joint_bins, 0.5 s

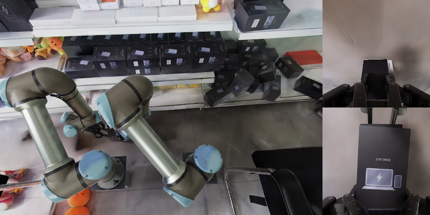R joints 132 -31 109 -168 -90 139, 309 231 75, 0 0 -100, 99 -11 0, 75. L joints 115 -26 118 -153 -126 134, 326 353 68, -11 -70 -71, 99 -16 0, 34. Camera -156 -36 1267, 49 -2 -87, -5 -100 -1

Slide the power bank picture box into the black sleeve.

128 128 128 128 128 128 215 126 128 129 125 128 126 100
